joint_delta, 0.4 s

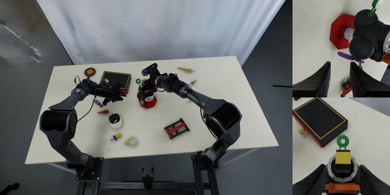R joints 36 98 -71 0 24 1, 384 -26 213, 58 40 -71, 56 -83 -1, 41. L joints -4 98 -58 -55 53 4, 338 120 151, 20 -64 -75, 34 -67 66, 23. Camera -161 4 934, 53 -2 -85, -5 -100 -1

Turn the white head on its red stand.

R502561474483463512494 L500500500500500500501
